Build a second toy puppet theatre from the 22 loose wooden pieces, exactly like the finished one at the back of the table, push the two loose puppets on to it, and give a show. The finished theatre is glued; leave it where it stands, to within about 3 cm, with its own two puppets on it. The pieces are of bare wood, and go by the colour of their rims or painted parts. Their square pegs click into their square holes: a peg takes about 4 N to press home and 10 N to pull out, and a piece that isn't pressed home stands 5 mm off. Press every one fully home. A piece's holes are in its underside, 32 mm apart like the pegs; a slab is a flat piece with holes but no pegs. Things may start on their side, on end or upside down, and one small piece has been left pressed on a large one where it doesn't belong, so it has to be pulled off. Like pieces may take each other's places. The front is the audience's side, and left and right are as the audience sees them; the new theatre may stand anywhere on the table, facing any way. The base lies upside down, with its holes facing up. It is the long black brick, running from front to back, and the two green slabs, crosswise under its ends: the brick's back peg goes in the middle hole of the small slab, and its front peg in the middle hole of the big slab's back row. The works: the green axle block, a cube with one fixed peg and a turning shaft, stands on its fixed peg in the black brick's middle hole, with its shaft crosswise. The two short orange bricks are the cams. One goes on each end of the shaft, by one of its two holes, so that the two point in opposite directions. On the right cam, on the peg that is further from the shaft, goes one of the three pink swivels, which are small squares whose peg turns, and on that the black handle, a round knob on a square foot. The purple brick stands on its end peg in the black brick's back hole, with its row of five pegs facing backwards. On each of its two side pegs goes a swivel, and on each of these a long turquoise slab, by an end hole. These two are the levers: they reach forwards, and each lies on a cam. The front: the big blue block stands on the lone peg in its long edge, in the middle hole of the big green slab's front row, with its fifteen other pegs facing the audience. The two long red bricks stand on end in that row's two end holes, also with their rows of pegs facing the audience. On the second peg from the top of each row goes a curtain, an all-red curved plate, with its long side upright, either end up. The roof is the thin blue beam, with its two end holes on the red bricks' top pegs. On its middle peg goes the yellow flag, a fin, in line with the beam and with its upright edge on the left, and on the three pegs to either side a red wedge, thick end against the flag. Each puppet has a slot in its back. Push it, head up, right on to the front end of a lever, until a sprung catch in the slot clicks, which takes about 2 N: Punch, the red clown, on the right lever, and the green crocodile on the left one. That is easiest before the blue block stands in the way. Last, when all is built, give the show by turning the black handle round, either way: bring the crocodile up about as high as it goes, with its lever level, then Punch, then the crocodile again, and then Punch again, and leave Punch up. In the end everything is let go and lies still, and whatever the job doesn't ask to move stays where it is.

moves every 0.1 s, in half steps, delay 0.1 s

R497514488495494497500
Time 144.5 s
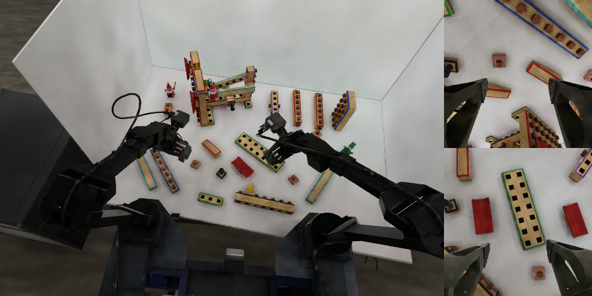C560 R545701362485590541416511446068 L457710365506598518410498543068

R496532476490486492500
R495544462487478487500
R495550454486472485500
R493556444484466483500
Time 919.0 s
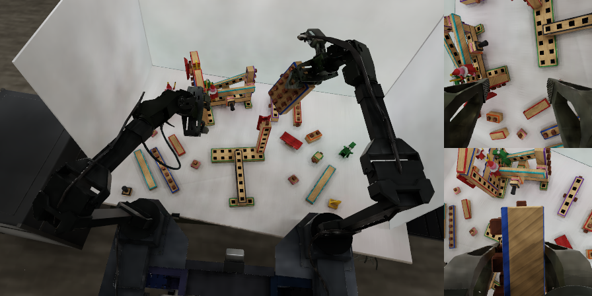C560 R554654394459586531412472460043 L488676377535586538495542409065

R476504493493508512490 L541494499495492489500
R476504493493510512490 L541492499495492487500
R476504493493510512490 L543492498495492487500
R478500493496506509490 L533492501498494490500
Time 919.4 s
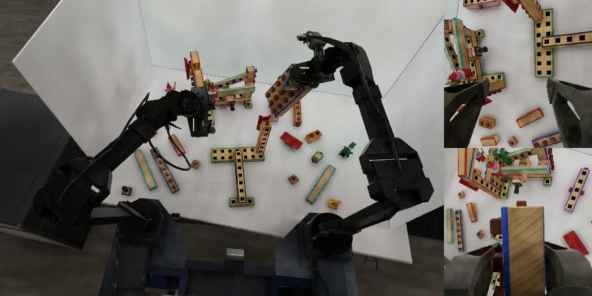C560 R551656393456585529412465468043 L493675376539584537504539408065

R480500492496506509490 L534492498498496492500
R480502492492508510490 L536494498496494491500
R475502491493510512490 L540492497495494489500
R478506493493510512490 L540494497495492489500
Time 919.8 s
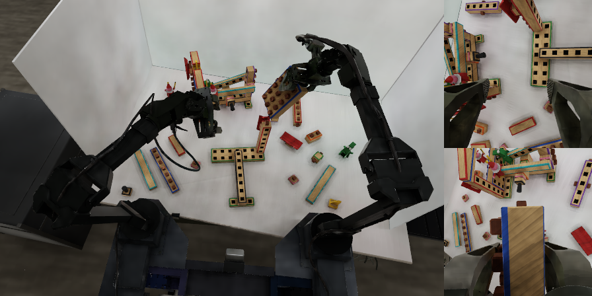C560 R549658393454584528412460475043 L498674374541583537511536407065

R475504491493510512490 L542492494495492487500
R482498492496506509490 L534494496496496491500
R480500492494506510490 L530506503497498495500
R477504491490510511490 L529516508
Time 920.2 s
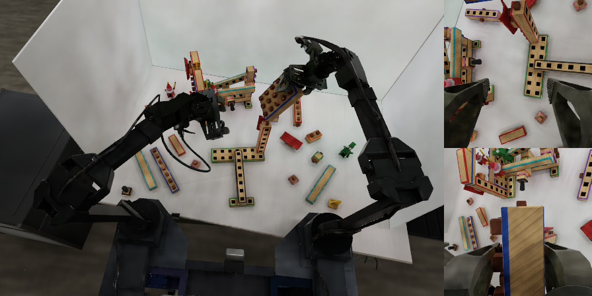C560 R547659393451583526413455482043 L503673373545582536518531407065

R475508491488512511490 L531522509499498496500
R473508490489512513490 L531526509
R477502491492508510490 L525522509
R477504491491512512490 L515514503
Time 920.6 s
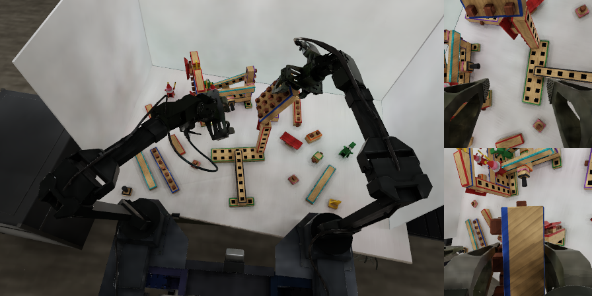C560 R544662392449583524414449493043 L507676374546581537521530407065

R473510490487516513490 L508512500
R471510488485516514490 L507508503
R468510487483516516490 L506508501
R468512485481518517490 L506508501
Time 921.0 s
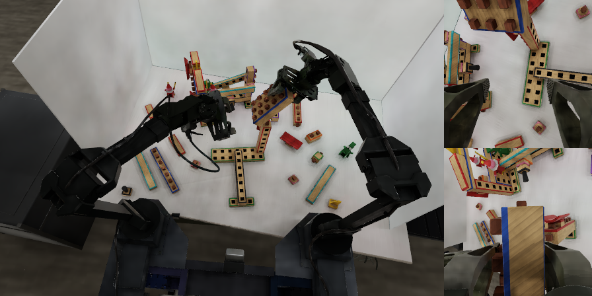C560 R541665391446581522418443507043 L508676374546581537521531407065

R470510486483518514490 L504510499
R470510486483518514490 L506508501
R470512486481518515490 L506508501
R473510488483516514490 L508508498
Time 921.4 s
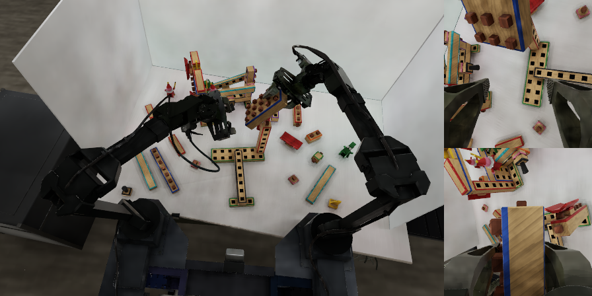C560 R537668390442579519424439524043 L508676374546581537521531407065

R470512484481516515490 L506510499
R470510484481520515490 L506508499
R474508484482516512490 L506506501
R474510486482518512490 L506508499
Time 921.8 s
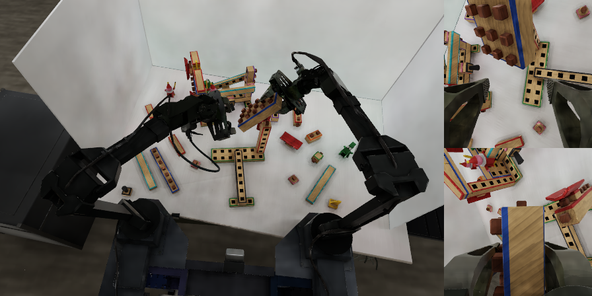C560 R533672388439577516433438541043 L508676374546581537521531407065

R472512484478520513490 L504508501
R474510486480516511490 L504508501
R474510486480518511490 L506508501
R474512484478520513490 L506508499
